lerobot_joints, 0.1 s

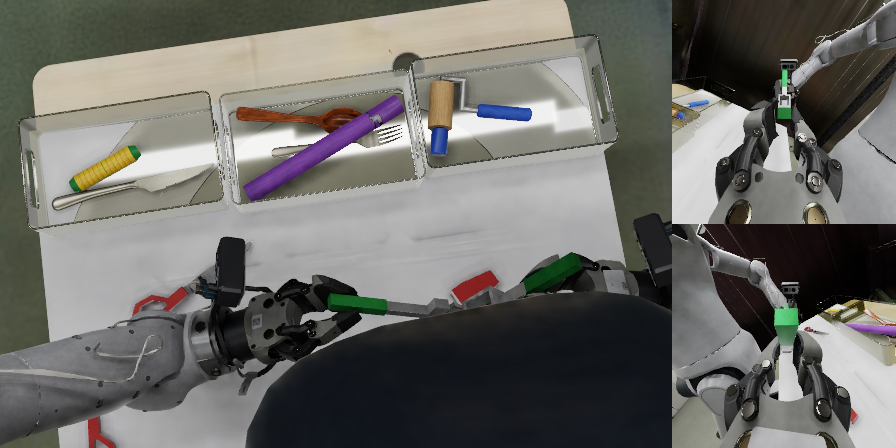R joints -46 -22 -14 -85 -60 -46 -75, 221 -184 242, 19 96 21, 87 -7 -49, 17. L joints 34 -56 34 -77 40 -32 74, 233 12 239, 9 -94 31, -87 8 49, 15. Camera 187 34 1117, 16 -2 -99, -15 -99 0
{"right_j1.pos": -45.9, "right_j2.pos": -21.8, "right_j3.pos": -13.6, "right_j4.pos": -85.3, "right_j5.pos": -60.1, "right_j6.pos": -46.0, "right_j7.pos": -75.1, "right_grip.pos": 14, "left_j1.pos": 34.0, "left_j2.pos": -56.4, "left_j3.pos": 33.5, "left_j4.pos": -77.1, "left_j5.pos": 40.4, "left_j6.pos": -31.8, "left_j7.pos": 73.8, "left_grip.pos": 12}

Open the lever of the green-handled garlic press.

{"right_j1.pos": -48.4, "right_j2.pos": -24.5, "right_j3.pos": -14.0, "right_j4.pos": -81.9, "right_j5.pos": -61.8, "right_j6.pos": -44.1, "right_j7.pos": -81.6, "right_grip.pos": 0, "left_j1.pos": 37.3, "left_j2.pos": -58.0, "left_j3.pos": 32.4, "left_j4.pos": -73.4, "left_j5.pos": 42.0, "left_j6.pos": -31.3, "left_j7.pos": 78.2, "left_grip.pos": 0}
